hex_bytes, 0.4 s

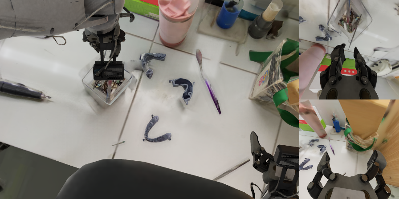R 294 832 83, 14 29 95, 99 0 -15, 121. L -112 893 309, -3 100 -9, -100 -4 -4, 24. Camera 1004, 0 98 19, 100 0 0

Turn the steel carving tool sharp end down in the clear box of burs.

8008008008008008000007D37CB821693865B41CBA
